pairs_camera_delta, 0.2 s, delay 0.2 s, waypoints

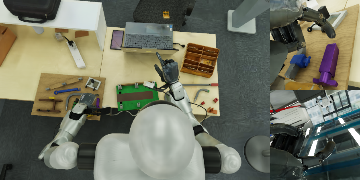R 112 -147 1082, -49 -76 44, -5 -48 -88, 92, tips 22 85 135, 19 185 133, 2 107 74, -19 110 78, -39 109 74. L -248 84 1348, 5 32 95, -1 95 -32, 75, tips 55 -92 124, 67 -177 125, 28 -105 67, 7 -114 72, -12 -119 68. Camera 1323, 0 -33 -94

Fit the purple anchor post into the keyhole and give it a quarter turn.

L: position x=+0 y=+2 z=+6 grip=-5
